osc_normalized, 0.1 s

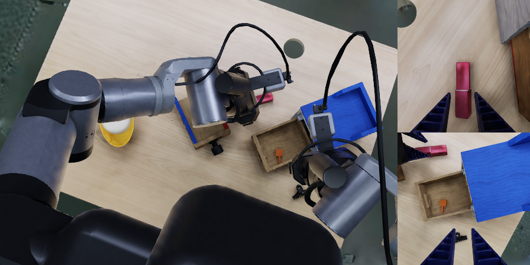R 315 -151 158, 34 15 -93, 48 -88 3, 22. L 416 0 34, 30 -37 -88, -81 -59 -3, 34. Camera 118 24 1226, 15 6 -99, 35 -94 0

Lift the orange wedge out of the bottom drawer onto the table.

[-0.014, 0.067, -0.053, -0.017, 0.030, -0.026, 0.59, -0.019, 0.013, 0.067, -0.004, 0.001, 0.000, 0.32]
